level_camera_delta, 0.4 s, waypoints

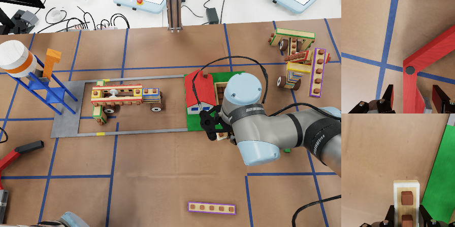R 162 739 253, 8 100 2, -29 0 96, 31. L -687 749 133, -3 97 -23, 97 8 22, 54. Camera 828, -5 91 41, 100 5 0

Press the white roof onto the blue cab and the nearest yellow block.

R440416532500508501469 L500500500
